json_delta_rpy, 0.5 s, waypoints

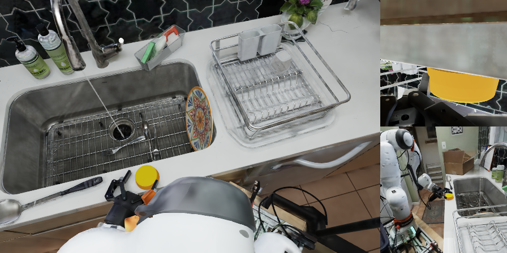R 379 -110 18, 18 -96 -21, 98 18 -2, 88. Camera 136 -2 748, 25 -40 -88, -86 -51 -2

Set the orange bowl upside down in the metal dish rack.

{"arm": {"position": {"x": -8.1, "y": -2.9, "z": 16.7}, "rotation": {"roll": 29.6, "pitch": 4.2, "yaw": 0.7}}}
